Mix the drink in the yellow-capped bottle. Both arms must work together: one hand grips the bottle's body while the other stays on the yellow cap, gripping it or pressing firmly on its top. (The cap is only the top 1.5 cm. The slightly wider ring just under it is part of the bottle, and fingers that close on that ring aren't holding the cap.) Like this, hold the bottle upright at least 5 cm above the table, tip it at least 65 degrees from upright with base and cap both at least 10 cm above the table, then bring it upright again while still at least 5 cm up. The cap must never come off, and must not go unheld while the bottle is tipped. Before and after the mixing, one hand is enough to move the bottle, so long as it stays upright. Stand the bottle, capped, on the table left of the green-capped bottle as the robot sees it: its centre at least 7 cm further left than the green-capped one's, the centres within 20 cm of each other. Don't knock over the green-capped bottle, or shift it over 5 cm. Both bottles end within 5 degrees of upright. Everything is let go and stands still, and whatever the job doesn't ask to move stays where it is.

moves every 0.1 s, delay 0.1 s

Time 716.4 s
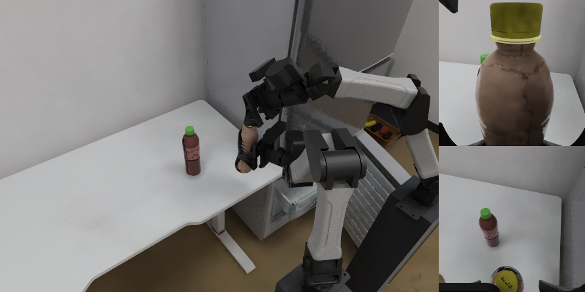C544 R522650439436556552562499578074 L518688439422513561562502579052

R491509501
R493508501
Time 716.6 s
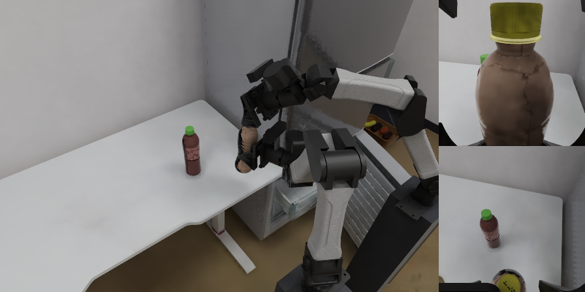C544 R521651439436556552562499578074 L518688439422513561562502579052

R496507501
R497506500
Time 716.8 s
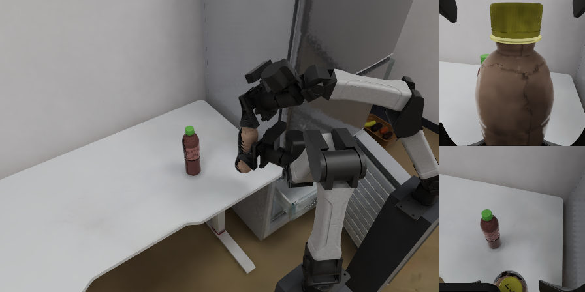C544 R520652439436556552562499578074 L518688439422513561562502579052

R498505500
R498505500
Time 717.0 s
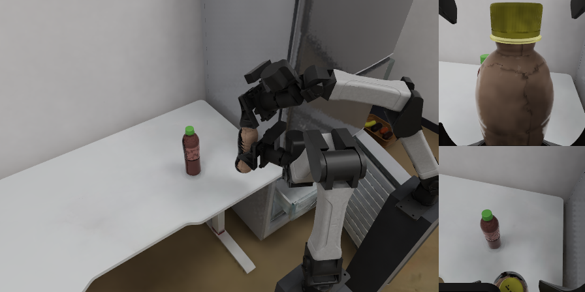C544 R520652439436556552562499578074 L518688439422513561562502579052

R499506500
R499506500
